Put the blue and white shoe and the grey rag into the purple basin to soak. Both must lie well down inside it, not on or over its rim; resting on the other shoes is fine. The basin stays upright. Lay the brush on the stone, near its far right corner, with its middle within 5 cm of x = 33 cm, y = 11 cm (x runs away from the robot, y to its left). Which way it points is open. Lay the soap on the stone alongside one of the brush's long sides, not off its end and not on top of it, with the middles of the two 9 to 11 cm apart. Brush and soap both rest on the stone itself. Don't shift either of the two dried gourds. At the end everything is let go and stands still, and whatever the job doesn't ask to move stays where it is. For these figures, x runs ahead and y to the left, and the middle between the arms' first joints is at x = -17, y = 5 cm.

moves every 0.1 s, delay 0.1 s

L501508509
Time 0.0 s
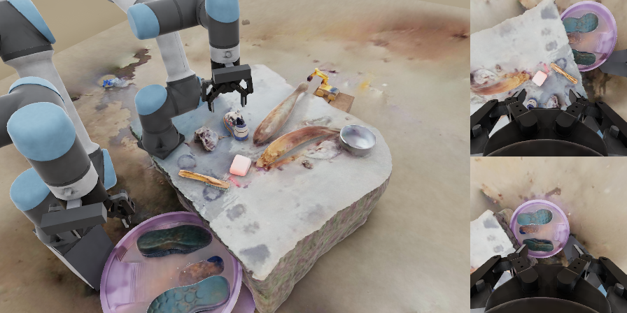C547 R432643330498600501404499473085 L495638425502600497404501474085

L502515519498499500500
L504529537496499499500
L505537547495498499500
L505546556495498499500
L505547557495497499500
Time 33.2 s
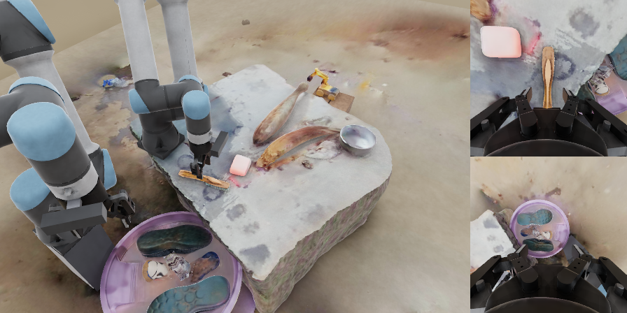C547 R432643330498600501404499473085 L473702420500600500468500405061

hold
L500511499
L499522499
L499530500
L499529500
L500523501500500500480
L499518501500500500480
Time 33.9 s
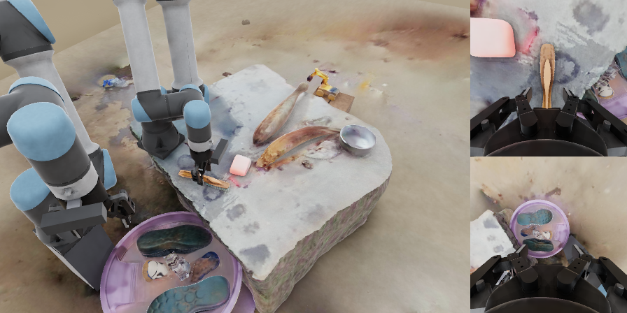C547 R432643330498600501404499473085 L473711420500600499468500405060

L499509501500500500470
L499504500501500500486
L500499500500500500482
L500498500500500500493
L500496500500500500473
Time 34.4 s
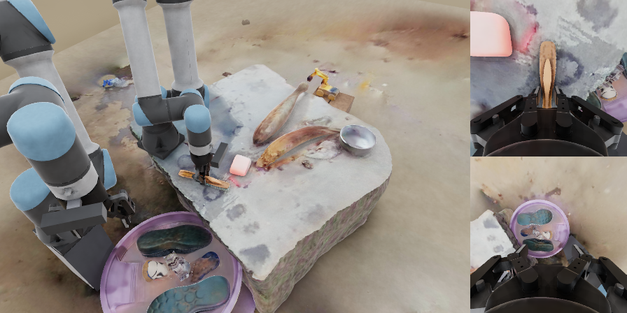C547 R432643330498600501404499473085 L473714420500600499468499405023

L500496500500500500478
L500487499500500500478
L500479499500500500478
L500472499
L500473499
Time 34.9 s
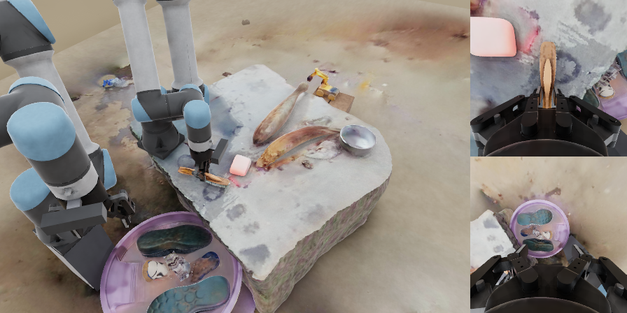C547 R432643330498600501404499473085 L473708420500600500468500405023

L500483498
L500492498
hold
hold
L506499490500502500490
L512499481500505500490
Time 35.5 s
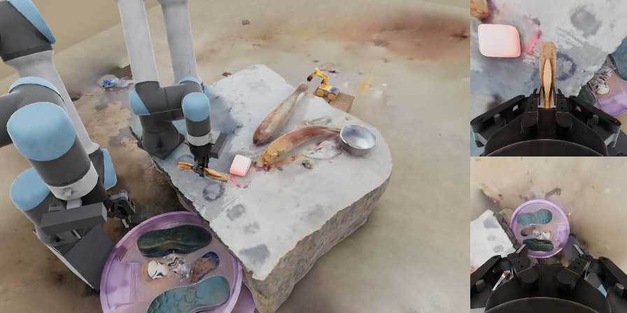C547 R432643330498600501404499473085 L473704420500600500468500405023

L524500464500509500490
L531500455500511500490
L538500445500513500490
L539500443500514500490
L540500442500515500490
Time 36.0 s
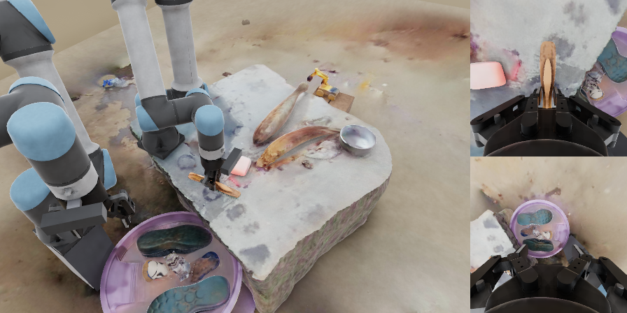C547 R432643330498600501404499473085 L486703400500600500452500412023

L540500442500515500490
L538501446500514500490
L536503448500513500490
L531508456500511500490
L527512462500510500490
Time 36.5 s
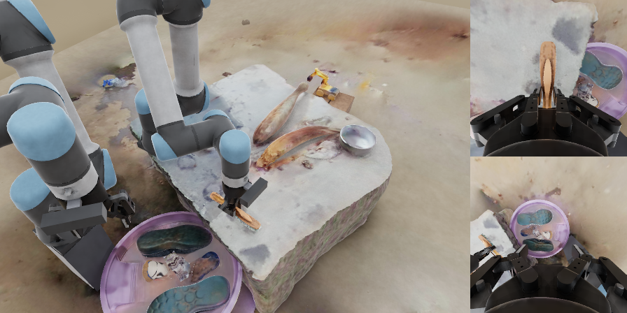C547 R432643330498600501404499473085 L503703375500600499434500425023

L518519475500506500490
L513522482
L505521492
L503517496
L500510500501500500528
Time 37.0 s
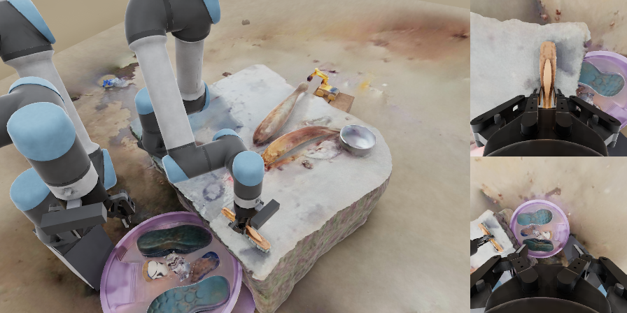C547 R432643330498600501404499473085 L509711368500600499431500428023

L500507501501500500528
L499503501501500500528
L500503500500500500518
L500502500500500501505
L500502500
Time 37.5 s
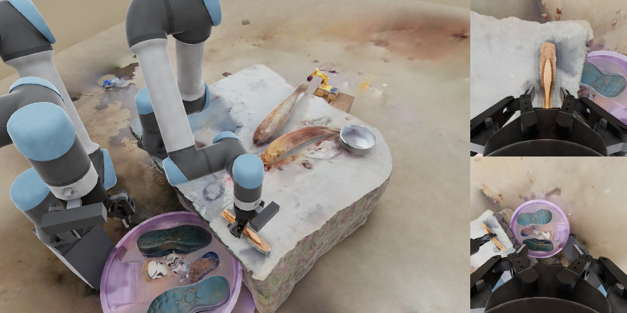C547 R432643330498600501404499473085 L509713368500600499431500428050

hold
hold
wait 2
L500490502500504500500
L500479503500509500500
L499470519500517500500
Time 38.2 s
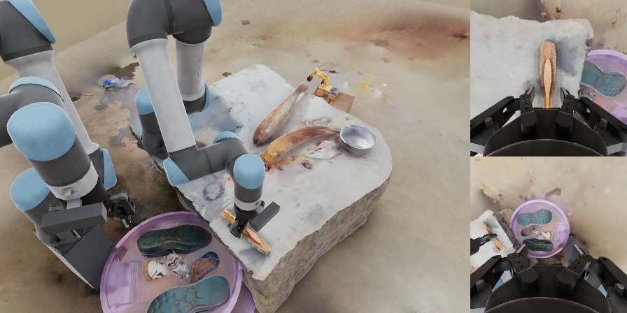C547 R432643330498600501404499473085 L509710369500600500427500431050

L498470534500521499500
L497477555499527499510
L497485564499529500510
L497493571499531500517
L497496570500531500508
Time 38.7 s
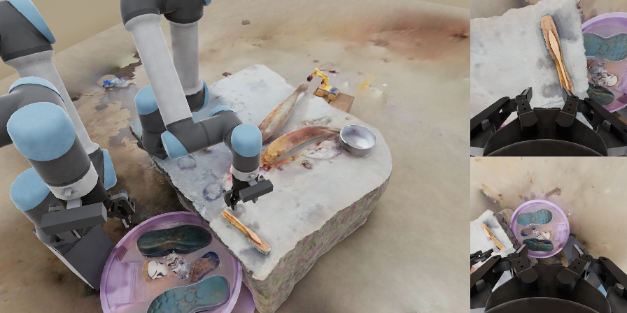C547 R432643330498600501404499473085 L507702388500600500408500461061

L497498571500531500514
L497498570500531500507
L497499569499530500515
L497500566499530499508
L498503556499525500509
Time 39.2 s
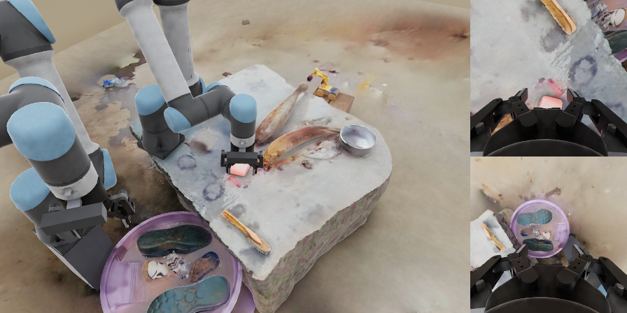C547 R432643330498600501404499473085 L505702423499600500401499513083

L498505547500521500500
L499510529500512500500
L499512517500507499500
L500509505
L500504503
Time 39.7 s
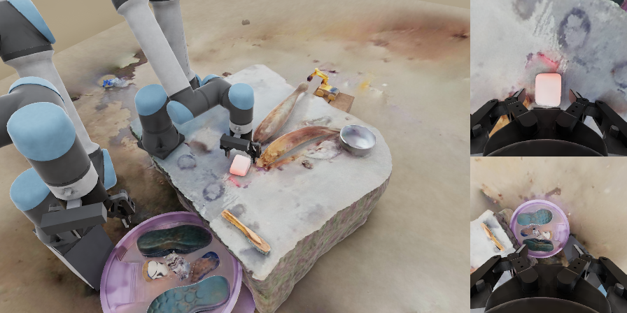C547 R432643330498600501404499473085 L505706435500600500405500532085

hold
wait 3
L499508501500498500500
L499517501500496500500
L499524501500497500500
L500524500
